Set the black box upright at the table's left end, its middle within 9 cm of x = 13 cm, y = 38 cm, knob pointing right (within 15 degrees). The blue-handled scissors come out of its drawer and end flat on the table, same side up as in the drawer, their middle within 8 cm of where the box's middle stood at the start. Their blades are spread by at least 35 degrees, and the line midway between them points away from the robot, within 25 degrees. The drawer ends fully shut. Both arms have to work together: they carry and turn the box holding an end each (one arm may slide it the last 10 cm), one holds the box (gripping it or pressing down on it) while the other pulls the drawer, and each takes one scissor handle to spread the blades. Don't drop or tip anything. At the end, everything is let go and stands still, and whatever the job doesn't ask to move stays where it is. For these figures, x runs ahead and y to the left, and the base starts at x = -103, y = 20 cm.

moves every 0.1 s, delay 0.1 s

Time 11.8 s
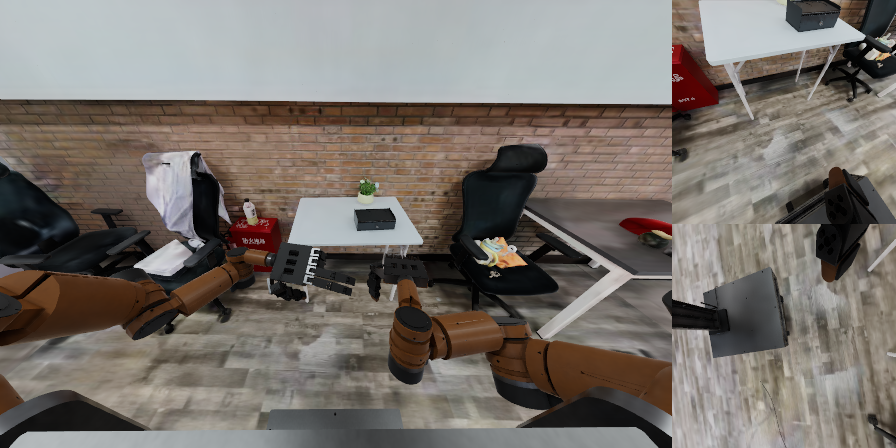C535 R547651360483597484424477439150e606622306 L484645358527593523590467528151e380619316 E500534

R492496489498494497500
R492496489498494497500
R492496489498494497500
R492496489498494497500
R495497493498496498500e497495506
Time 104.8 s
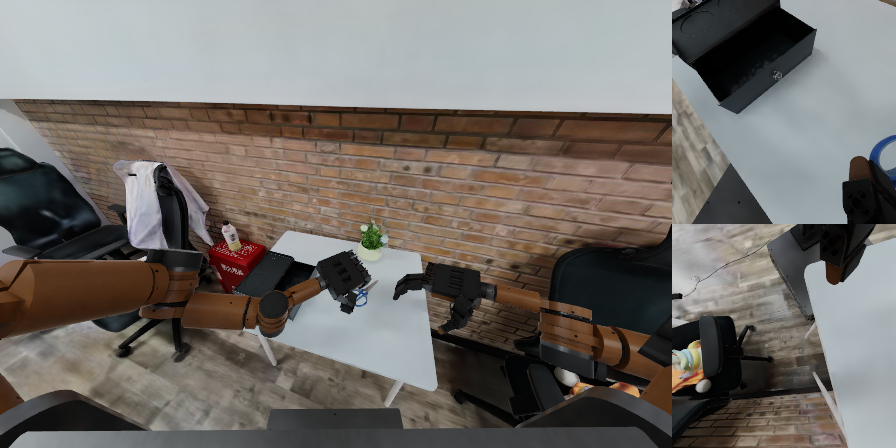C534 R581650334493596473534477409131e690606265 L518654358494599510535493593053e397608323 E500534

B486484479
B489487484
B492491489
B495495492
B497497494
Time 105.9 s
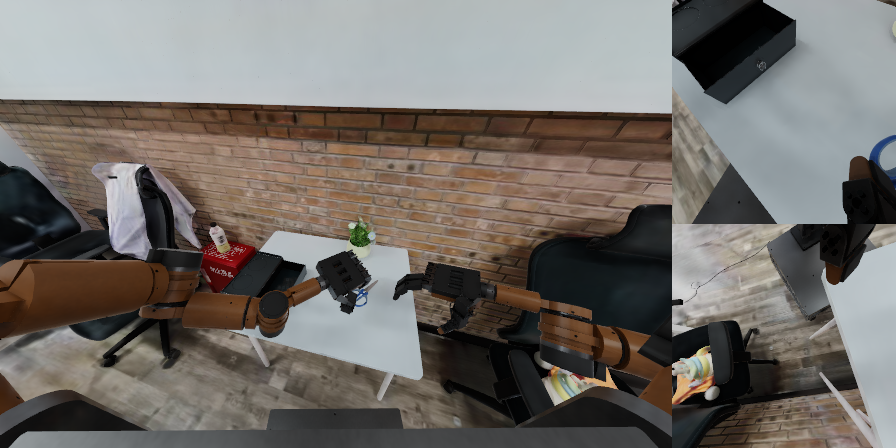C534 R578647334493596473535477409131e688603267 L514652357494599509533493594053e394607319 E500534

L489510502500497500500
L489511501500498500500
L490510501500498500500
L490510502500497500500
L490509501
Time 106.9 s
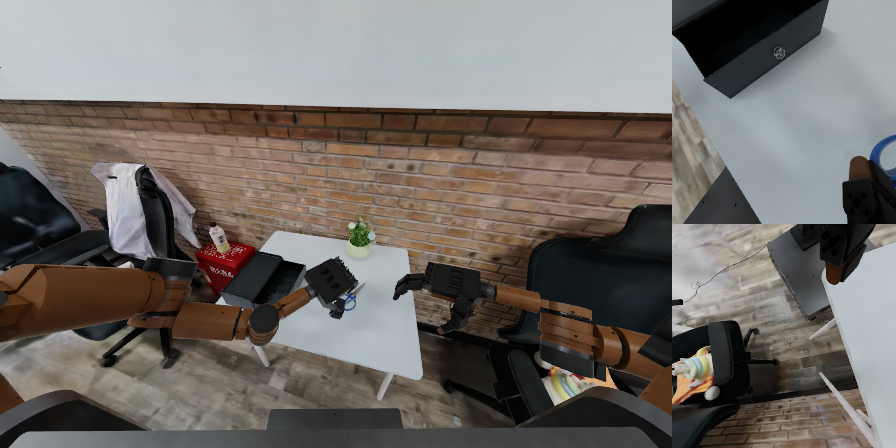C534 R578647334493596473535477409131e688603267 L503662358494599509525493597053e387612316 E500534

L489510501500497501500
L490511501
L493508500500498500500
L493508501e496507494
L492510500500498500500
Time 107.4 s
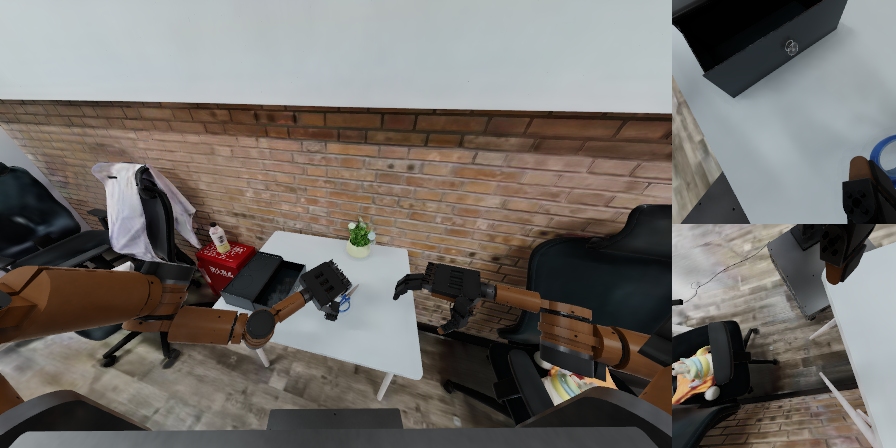C534 R578647334493596473535477409131e688603267 L499666359493599509521493598053e385614315 E500534

L490512502
L493509501500498500500
L495508501
L498509500
L499507500
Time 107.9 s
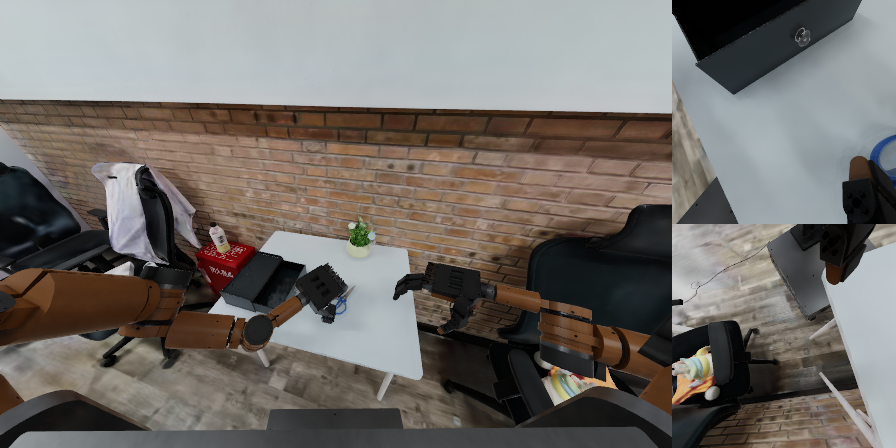C534 R578647334493596473535477409131e688603267 L495672359493599509518493598053e383616312 E500534

L499505500
L500503500
hold
L500500499500500500506
L500500500500500500506
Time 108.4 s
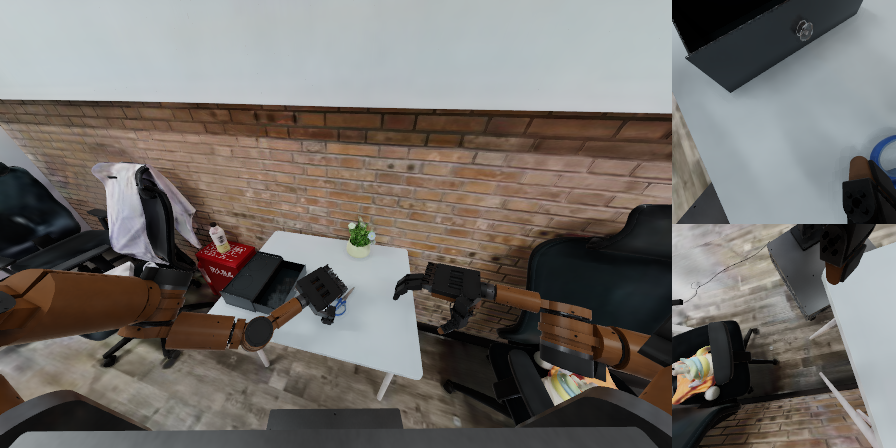C534 R578647334493596473535477409131e688603267 L495673359493599509518493598057e383616312 E500534

L500500500500500500510
L500500500500500500508
L500499500500500499509
L500498500500500500507
L500496500500500500505
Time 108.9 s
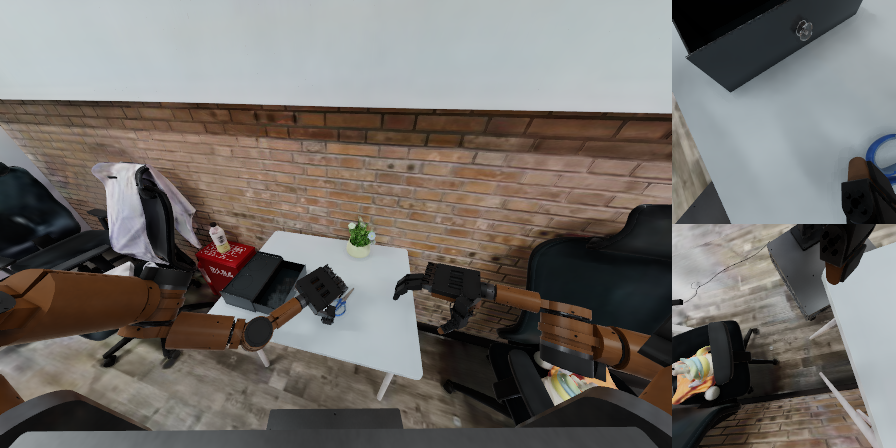C534 R578647334493596473535477409131e688603267 L495673359493599509518493598074e383616312 E500534

L501493499
L500492501
L501492503500501499500
L503495506500503497500
L503498508501504496500
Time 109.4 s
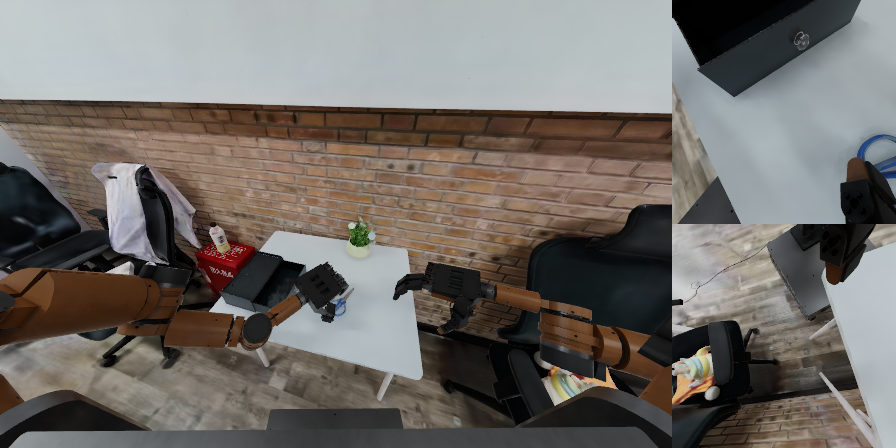C534 R578647334493596473535477409131e688603267 L496669360496600508520493598076e382615314 E500534

L502499509501504497500
L502500508501504498500
L502500507501503498500
L501500505501502498500
L501499505501502498500
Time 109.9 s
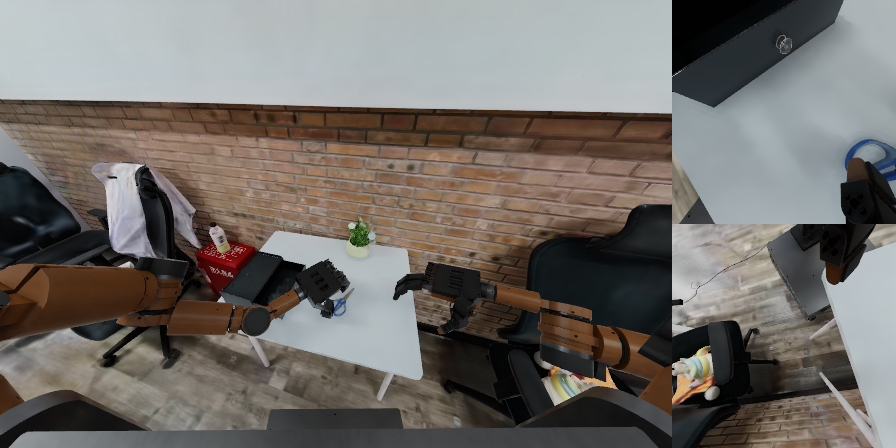C534 R578647334493596473535477409131e688603267 L497669364501600510525490596076e380611318 E500534

L501499505501503498500
L501500505
L501500505500502499500
L502500503500502498500
L501500504
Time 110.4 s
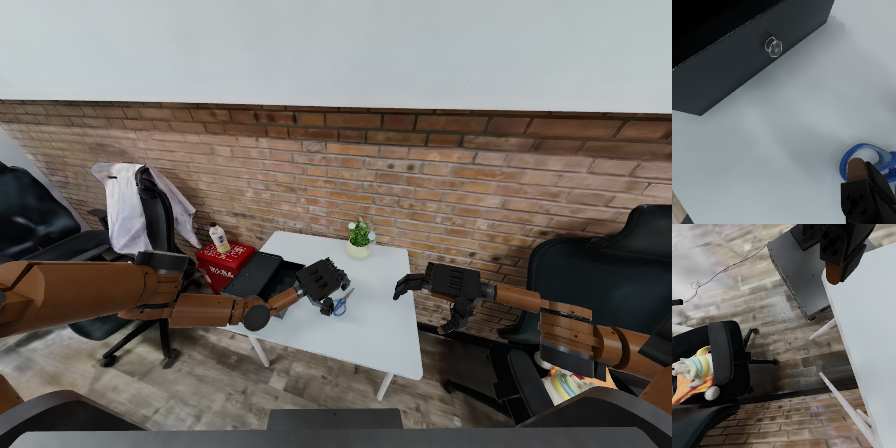C534 R578647334493596473535477409131e688603267 L498669366505599510529489595076e380609321 E500534

L501500503500502499500
L501499502
L500499503501501499500
L501500502
L501500502501501499500
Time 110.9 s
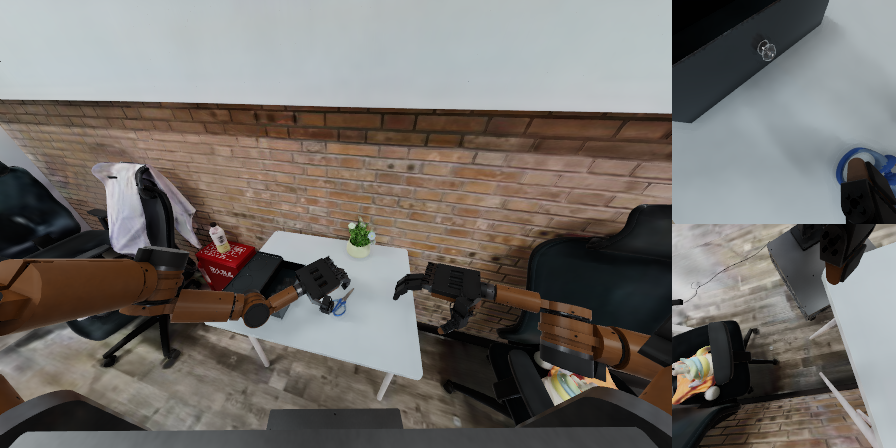C534 R578647334493596473535477409131e688603267 L499669367507599510531488594076e381607322 E500534

L501500502500502499500
L501500502
L501497502501501499500
L501496502
L500498502
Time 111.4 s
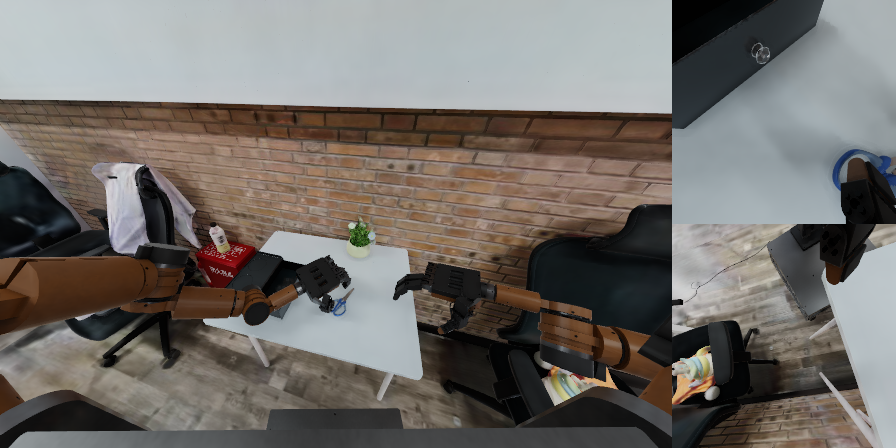C534 R578647334493596473535477409131e688603267 L499668368509599511533487594076e381605323 E500534

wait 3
L500501499
L501502499
L501502499
L500502499
L500503499
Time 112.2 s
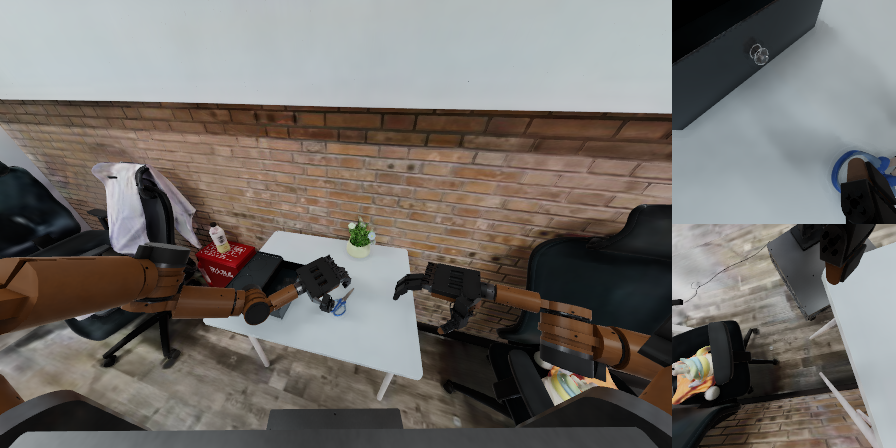C534 R578647334493596473535477409131e688603267 L499668368509599511533487594076e382605323 E500534

L501503499
L501502499
L500502500
L500503500
L500503499
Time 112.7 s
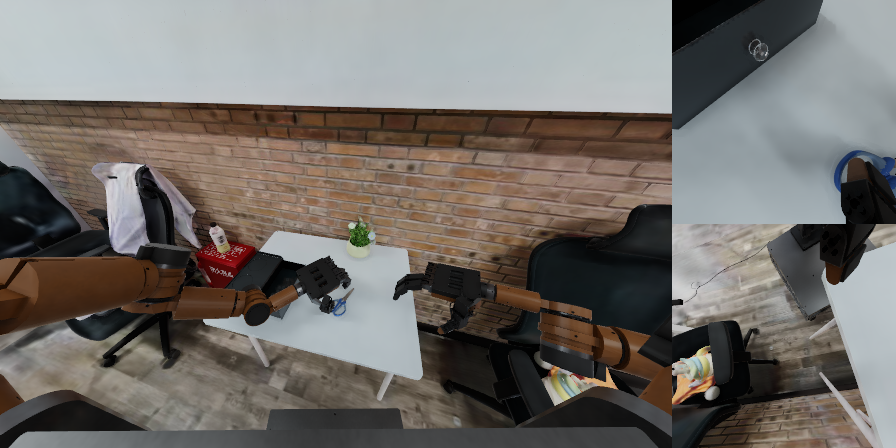C534 R578647334493596473535477409131e688603267 L499670368509599511533487594076e382605323 E500534

L500503499
L500503500
L501502500
L501502499
L500502499
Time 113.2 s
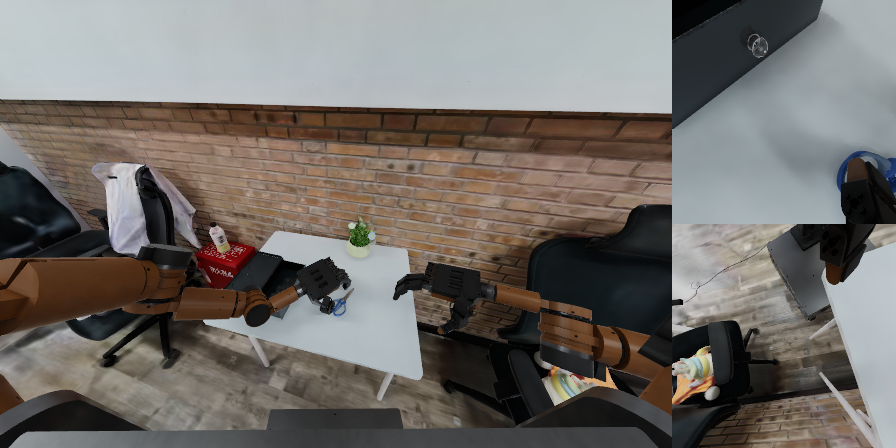C534 R578647334493596473535477409131e688603267 L499671368509599511533487594076e383606323 E500534

L500503500
L500503500
L500503500
L500503500
L500500500
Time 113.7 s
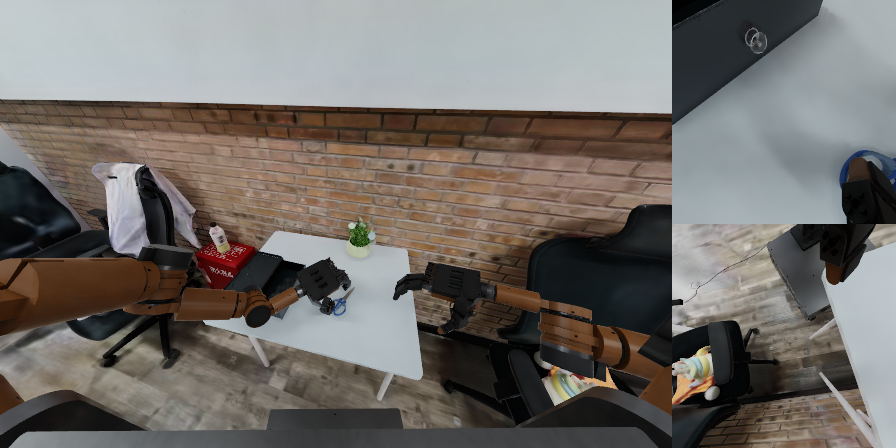C534 R578647334493596473535477409131e688603267 L499672368509599511533487594076e383606322 E500534

L500500500
hold
hold
L500501500
L500502500
hold
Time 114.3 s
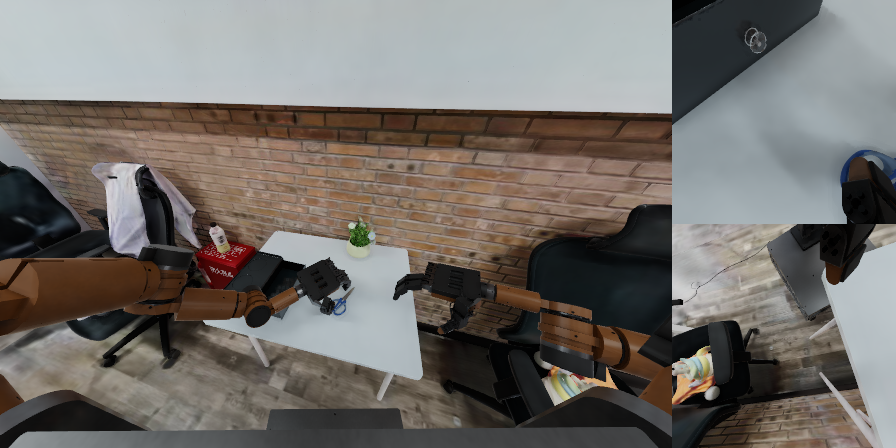C534 R578647334493596473535477409131e688604267 L500672368509599511533487594076e384606322 E500534

hold
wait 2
R494501500499500500500
R488502499498500499500
R486502498499500499500
R486502498499501499500
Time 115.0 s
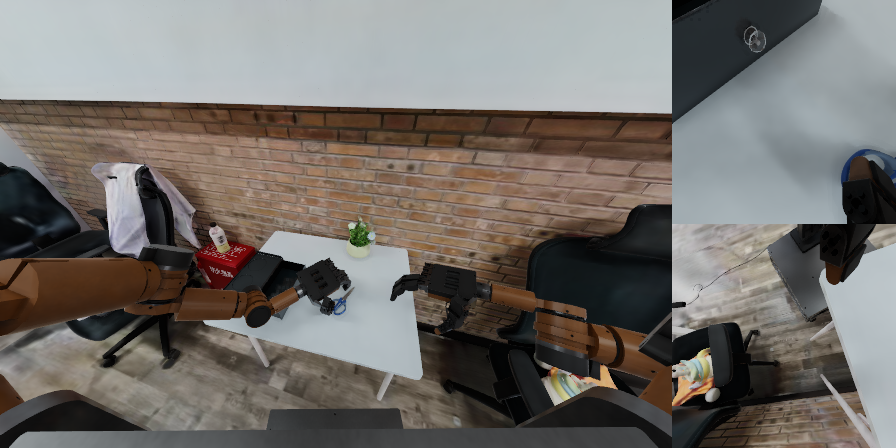C534 R574648333495596471535475410131e687605270 L499672368509599511533487594076e384606322 E500534

R485502498498501498500
R485501498e494504517
R487501499500500499500
R488503499499500498500
R486502498
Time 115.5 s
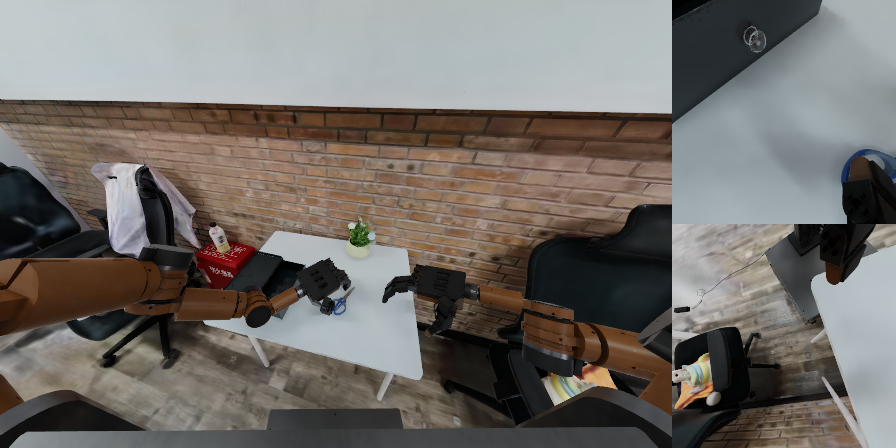C534 R568649332497595469533471410131e683608276 L500672368509599511533487594076e384606322 E500534

R486502499499500498500
R485502498
R486502499500500498500
R486502498499501499500
R487502499499500498500
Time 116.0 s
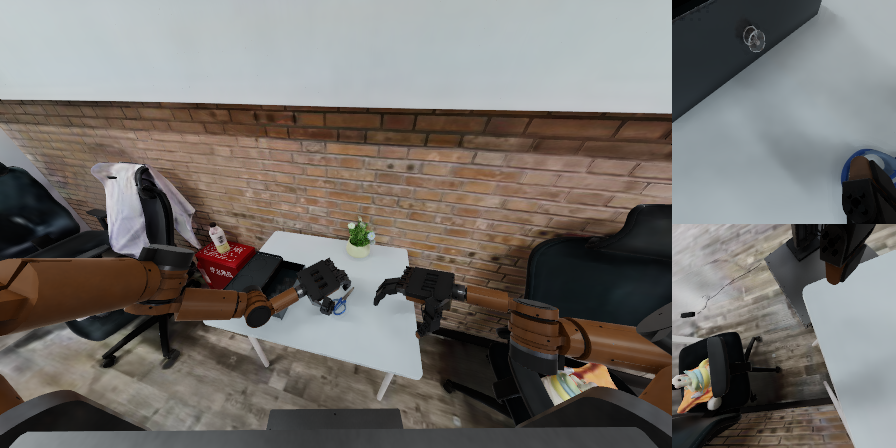C534 R559651331499594466531468410131e678610286 L499672368509599511533487594076e384606322 E500534

R486502498e493494526
R488502500500500498500
R487503499499501498500
R486502498
R486501498499500498500
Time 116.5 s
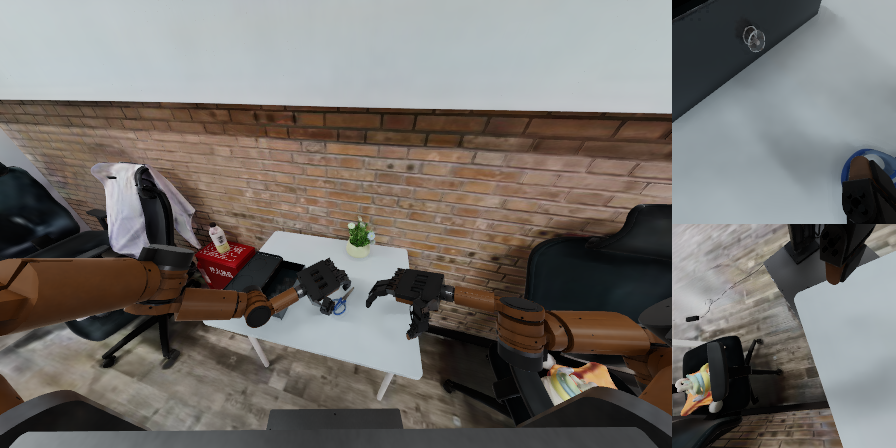C534 R552652330501593464529465411131e673609296 L499672368509599511533487594076e384606322 E500534

R486502498e484501516
R485500498499500498500
R486501498499500498500
R485500498499500499500
R486502498498501499500
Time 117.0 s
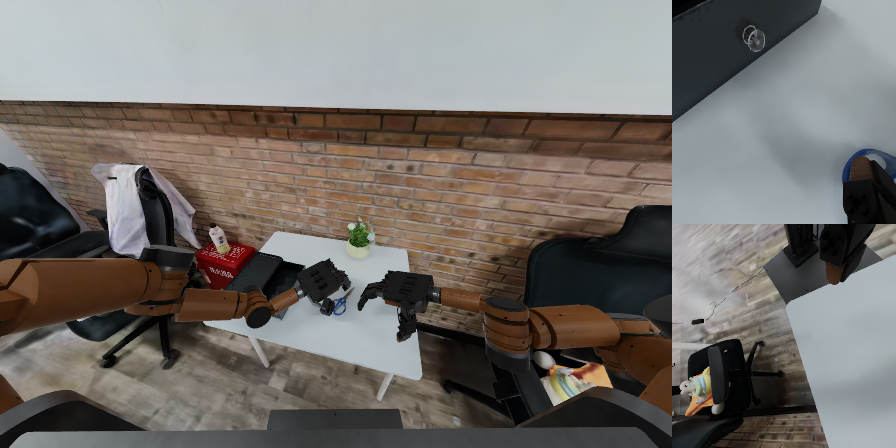C534 R545654329504592462527462412131e664611303 L499673368509599511533487594076e384606322 E500534

R486502498
R486501498499500498500
R486501498
R485501498499500499500e481510502
R486503499e481510500
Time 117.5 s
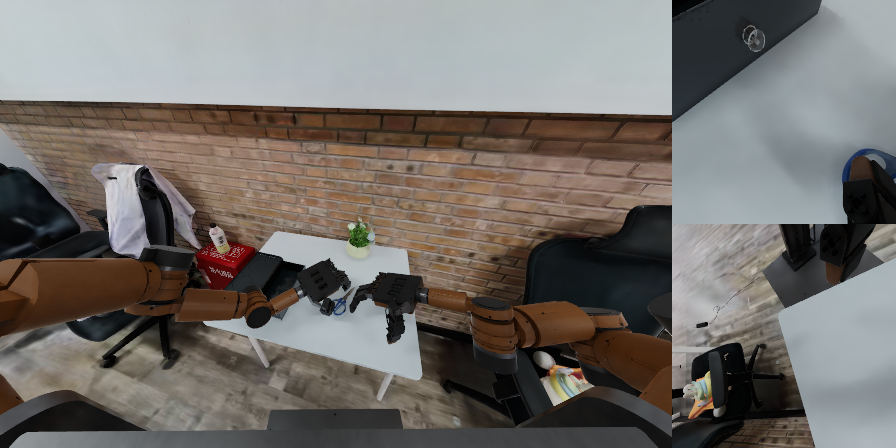C534 R538655329507591460525459412131e655614307 L499673368509599511533487594076e384606322 E500534

R486502500498501499500
R487503501
R486503500
R488503500499500499500
R489502500
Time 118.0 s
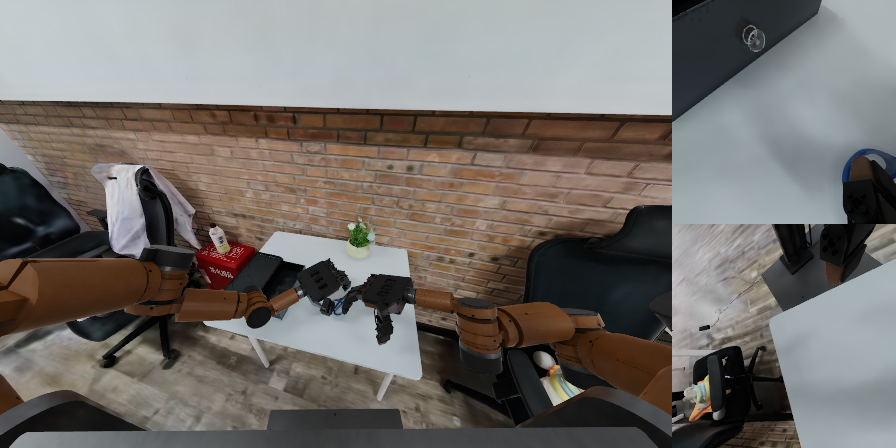C534 R531657329508590457524457413131e647617308 L499673368509599511533487594076e384606322 E500534

R491503502e489507498
R494505504e491507495
R494504503
R495504503
R496503503
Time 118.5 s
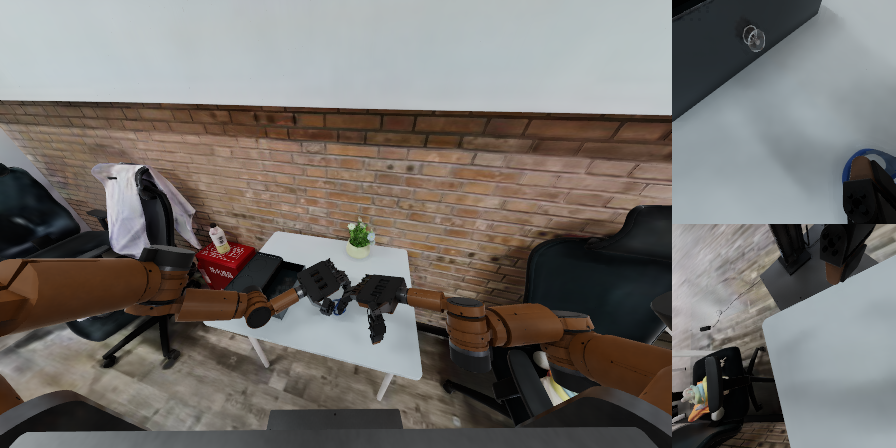C534 R527660330508590457524457413131e643618308 L499673368509599511533487594076e384606322 E500534

R496503503
R496503503
R497502502
R498501501
R498502501e495504497
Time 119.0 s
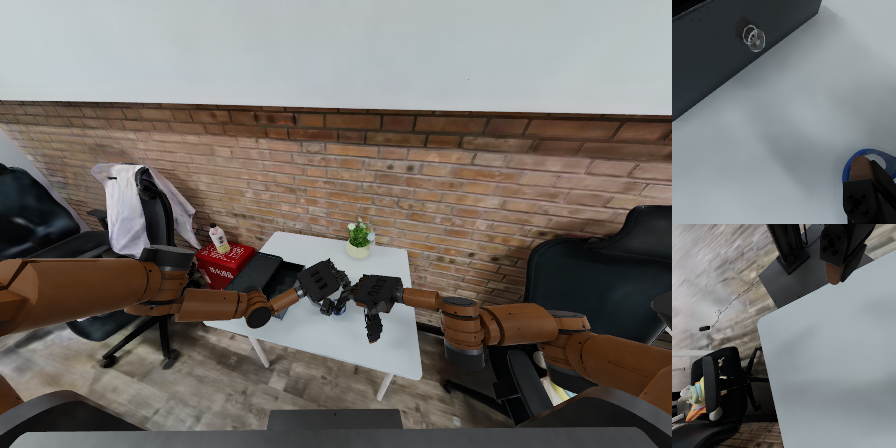C534 R526661332508590457524457413131e642619308 L499673368509599511533487594076e384606322 E500534

R498503501e495505496
R498502501
R498502501
R498502501
R499501501
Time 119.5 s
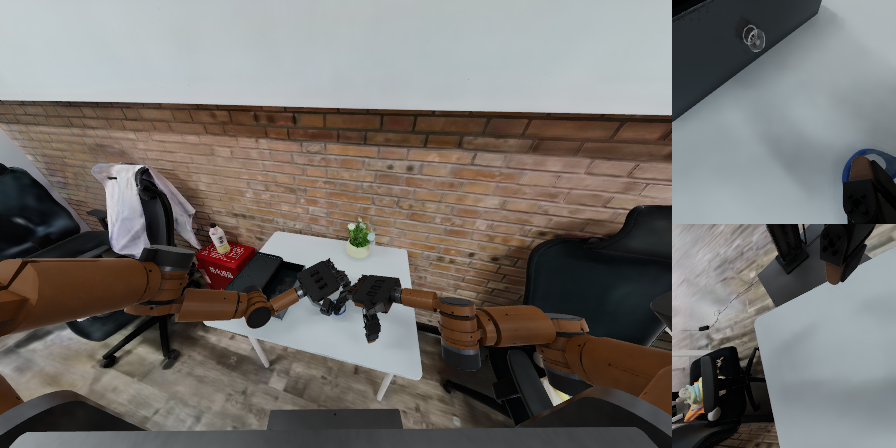C534 R525662332508590457524457413131e641620307 L499673368509599511533487594076e384606322 E500534

R499501501
R499502501
R499502501
R499501501
R498501501
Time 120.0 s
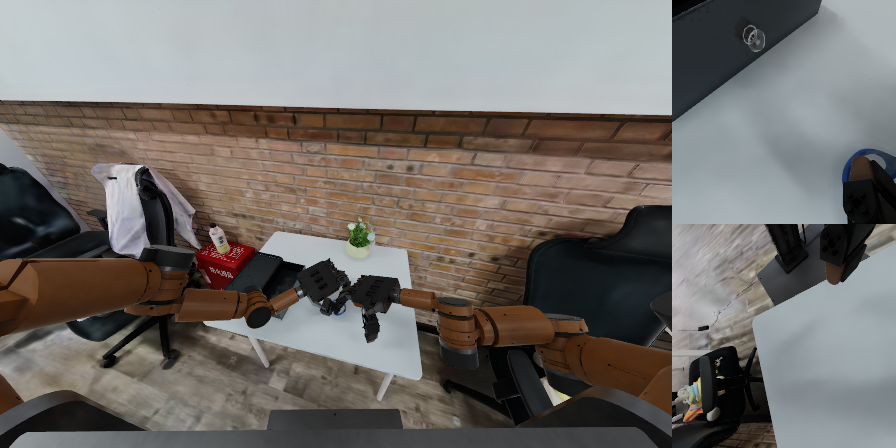C534 R524663333509590457524457413131e640620307 L499673368509599511533487594076e384606322 E500534

R498502500e496504497
R499502500e496504496
R499501501
R499501501
hold
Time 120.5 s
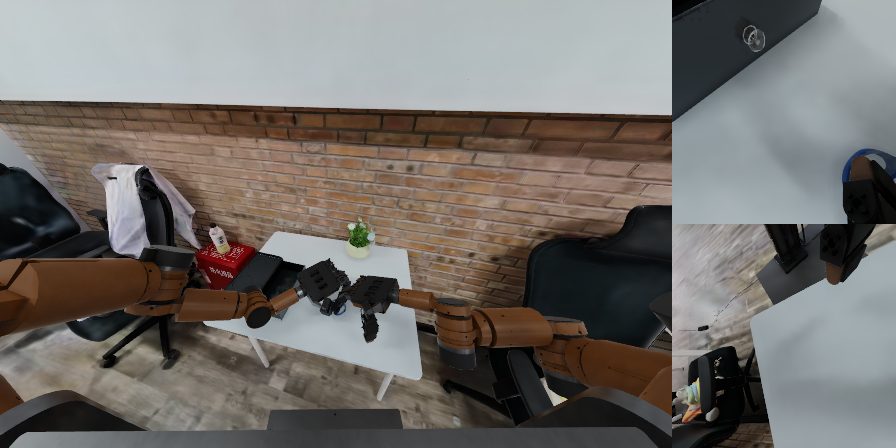C534 R524664333508590457524457413131e639621306 L499673368509599511533487594076e384606322 E500534

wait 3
R500500500
R500501500
R500502500
R500503500499500499500
R500503500
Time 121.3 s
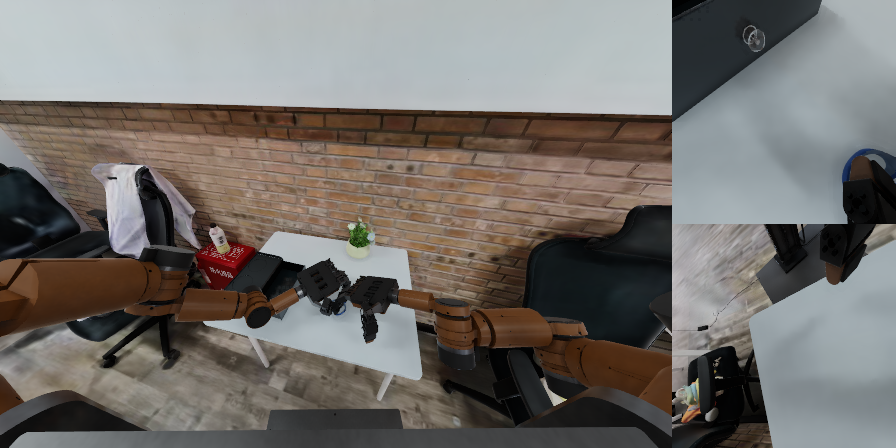C534 R524665333509590457523456413131e639621306 L499673368509599511533487594076e384606322 E500534

hold
hold
R500502500
R500503500
R500502500
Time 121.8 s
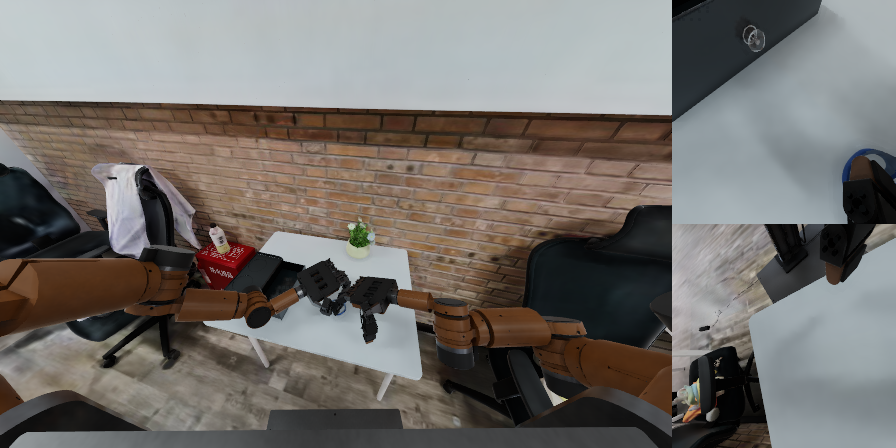C534 R524666333509590457523456413131e639621306 L499673368509599511533487594076e384606322 E500534

R500502500
R500500500
R500500500
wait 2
R502501500
R505501500501499500500
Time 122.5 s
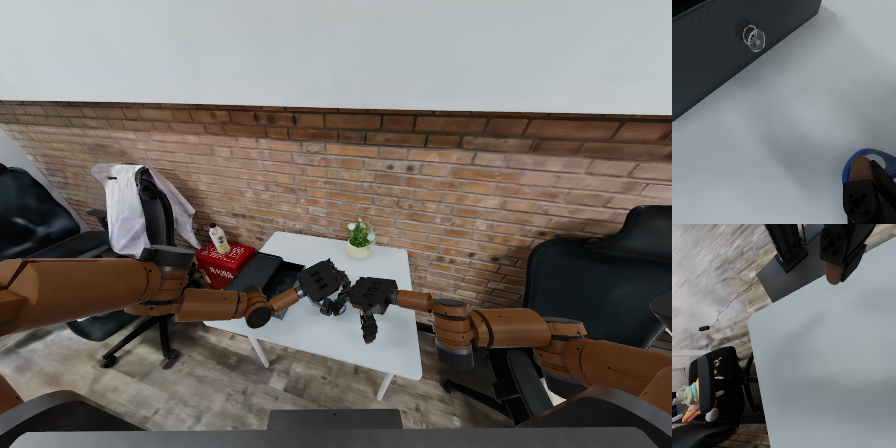C534 R524667333509590457524456413131e639621306 L499673368509599511533487594076e384606322 E500534

R506501500501498500500
R506501501
R505500501500498500500
R503500500
R503500501
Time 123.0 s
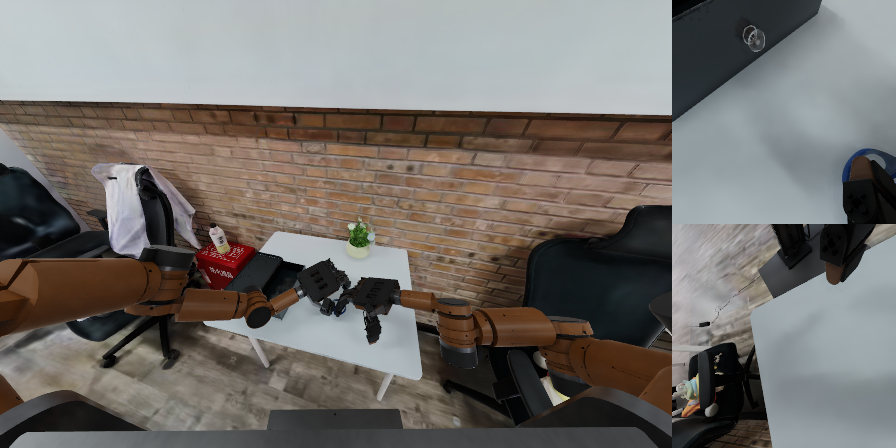C534 R526667333510590458526456414131e642620306 L499673368509599511533487594076e384606322 E500534

R504500501
R504500501500499500500
R503500500
R503500500500499500500
R503500500
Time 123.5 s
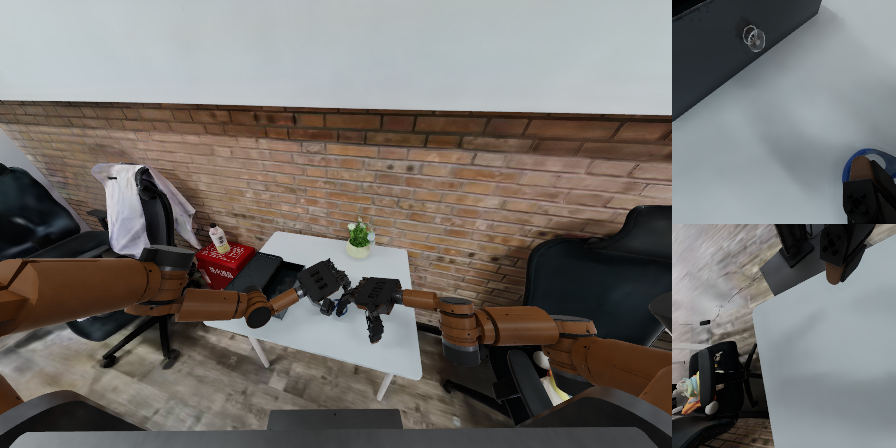C534 R528667333511590458528456414132e644620306 L499673368509599511533487594076e384606322 E500534

R502500501
R502500501500499500500
R503500501
R503500501
R502500500500499500500
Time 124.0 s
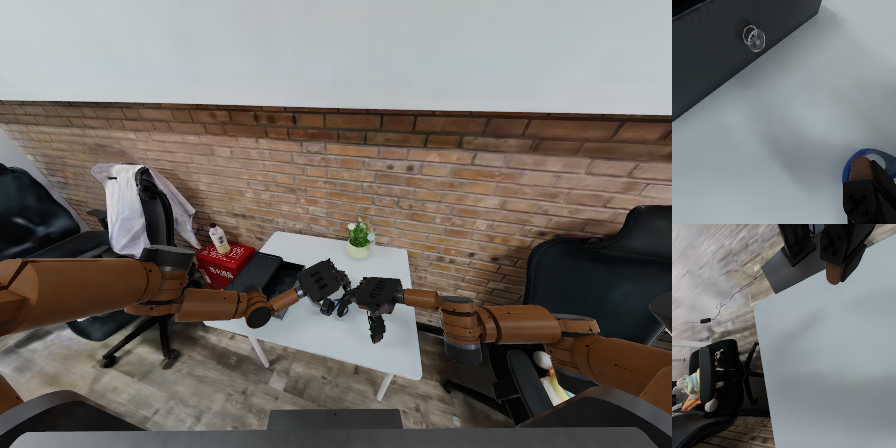C534 R529667334511590458529456415132e646619307 L499673368509599511533487594076e384606322 E500534

R502500500
R503500501500499500500
R503500501
R503500501
R502500501500499500500
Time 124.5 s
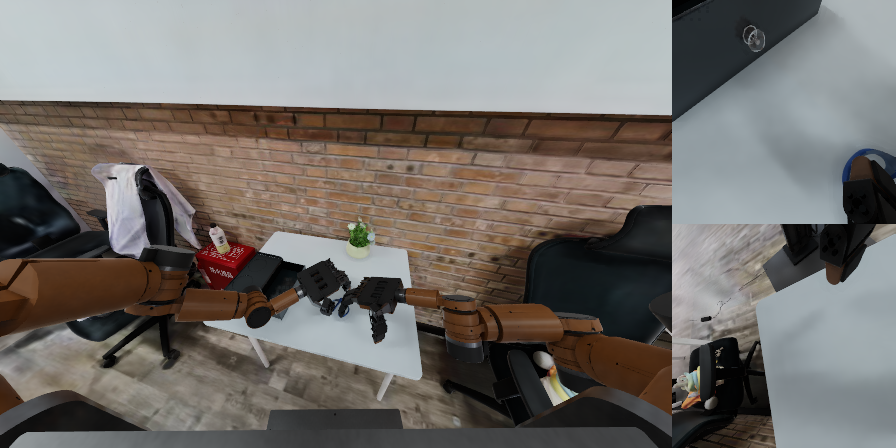C534 R530667334512590458530456415132e647618307 L499673368509599511533487594076e384606322 E500534

hold
hold
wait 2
R504500501501498499500
R508500502501497499500
R510500503500497500500
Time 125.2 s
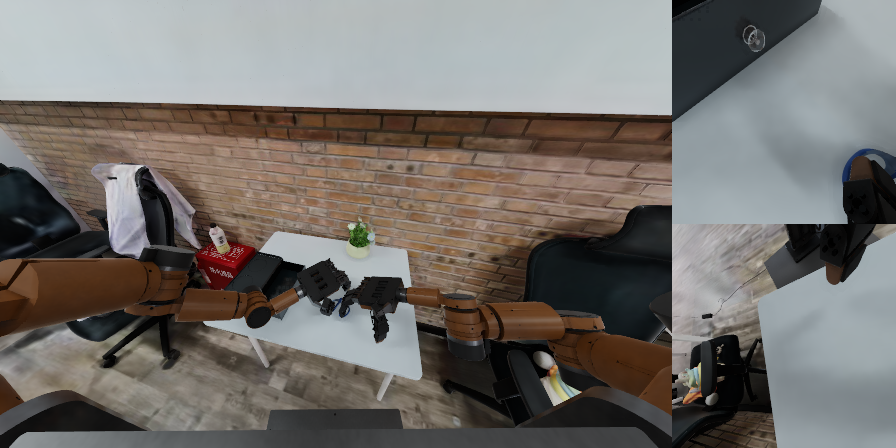C534 R532667334514590459533457416132e649616308 L499673368509599511533487594076e384606322 E500534

R511500504500497500500
R512500505500496500500
R512500505500496500500
R511500506500497500500
R511500506500496500500
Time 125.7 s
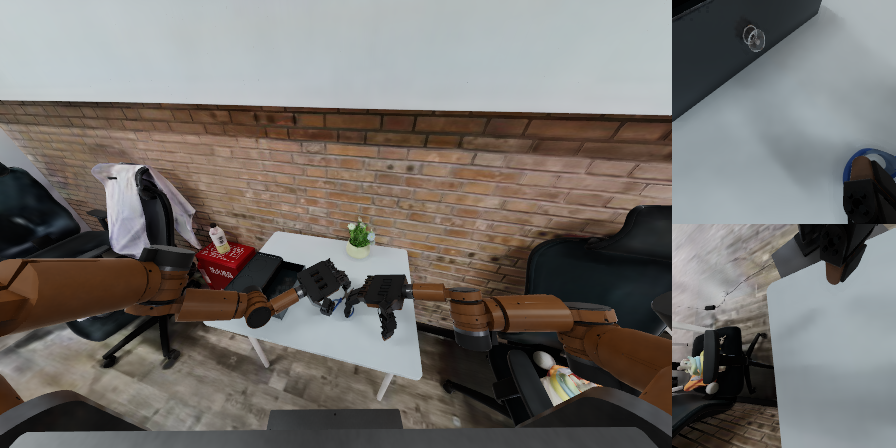C534 R538667336516590460539457419132e655612311 L499673368509599511533487594076e384606322 E500534

R510500506500497499500
R509500507500498499500
R506500505501498500500
R505500504501498500500
R502498502
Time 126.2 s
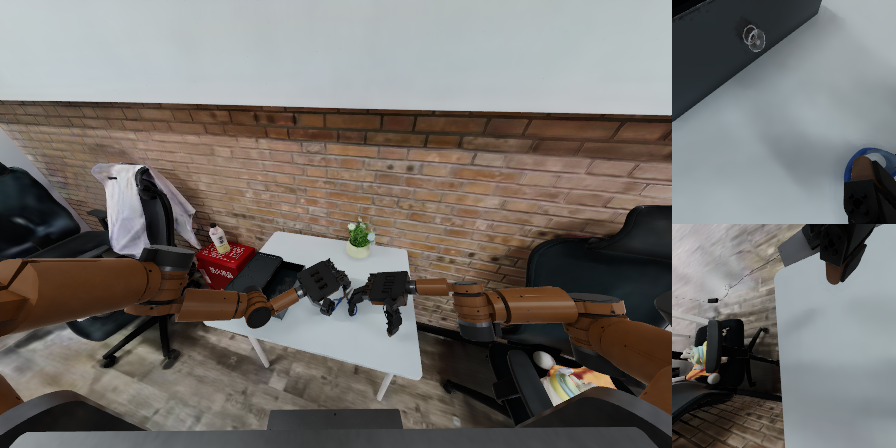C534 R542667339519590461542457420132e658607313 L499673368509599511533487594076e384606322 E500534

R501496501
R500490500
R500485499
R505480502
R511476504
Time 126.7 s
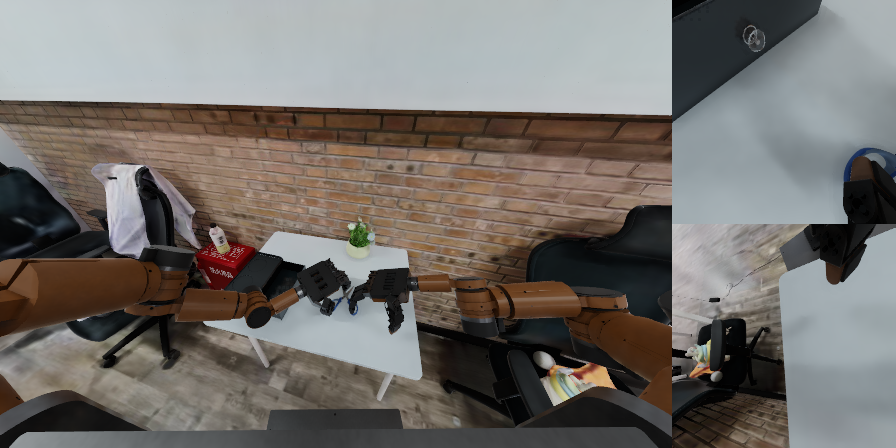C534 R543661339519590461542457421131e661602316 L499673368509599511533487594076e384606322 E500534

R520473504
R526471503
R529470502
R530469501
R521472501
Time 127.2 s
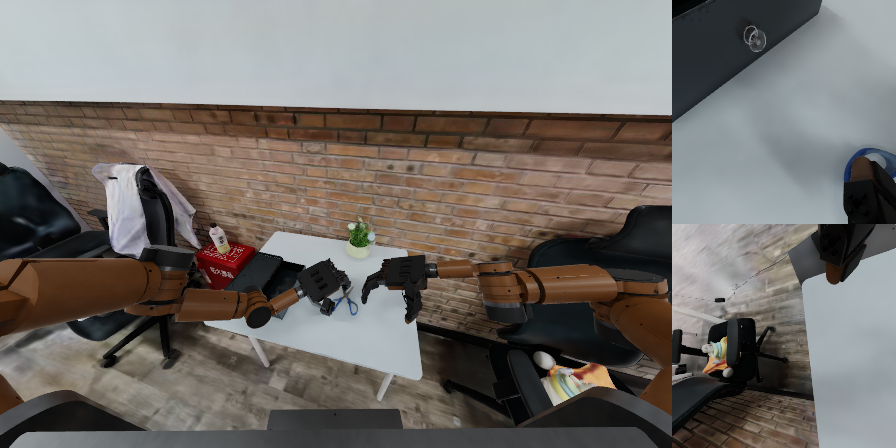C534 R556646340519590461543457421131e671589317 L499673368509599511533487594076e385605322 E500534

R511476500
R505485499
R502494499e502489501
hold
hold
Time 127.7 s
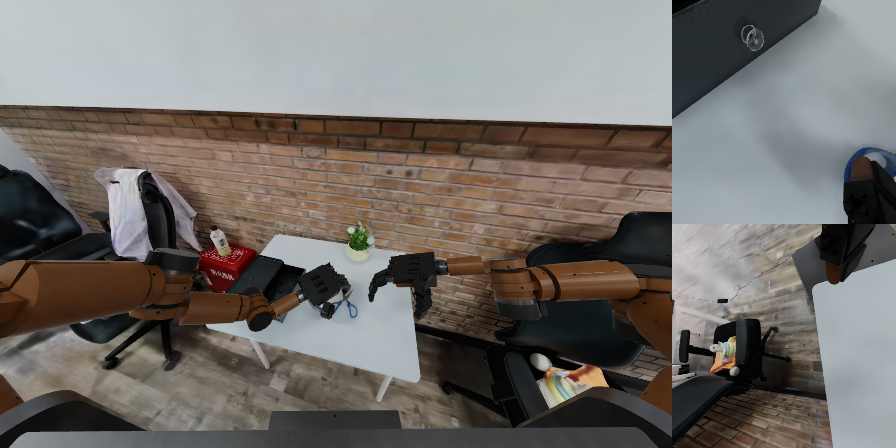C535 R557651342519590461543457421132e674591318 L497684370509599511532487594076e386613322 E500534

hold
hold
hold
hold
L500496499
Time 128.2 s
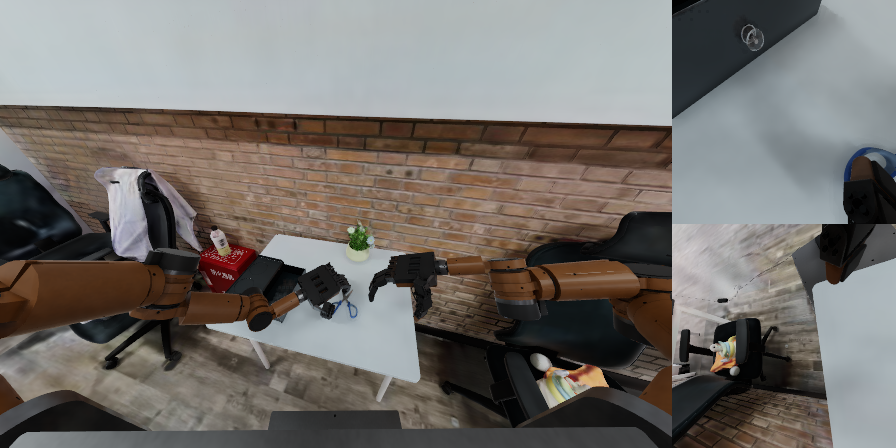C535 R557651342519590461543457421132e674591318 L497684370509599511532487594076e385613322 E500534

L500492499
L497487499
L495483498500498501500
L491489495499497501500
L489497492498497501500
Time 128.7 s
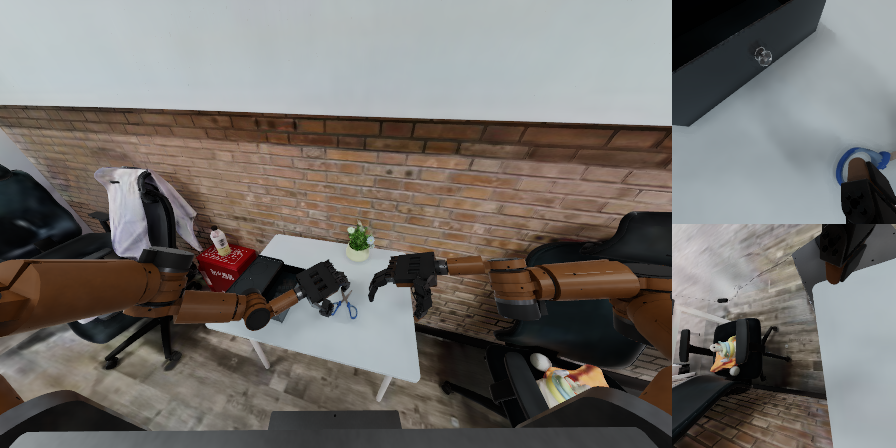C535 R557651342519590461543457421132e674591318 L495679369507599511530487594076e380613322 E500534

L488499493499496502500
L488498493499496502500
L488499492498496502500
L488499492498496502500
L493499495
